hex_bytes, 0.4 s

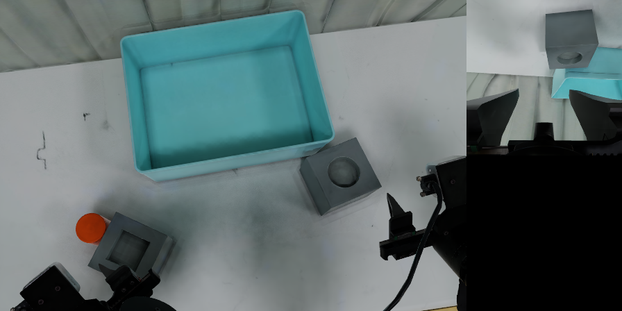R 245 585 115, -19 69 70, -96 1 -27, 64. L -192 587 -6, -49 68 55, -75 -1 -66, 64. Camera 760, 0 96 28, 100 0 0

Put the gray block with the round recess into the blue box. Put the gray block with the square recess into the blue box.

7B6841A107AFA9879D59F8D374F8DB696A996295B6
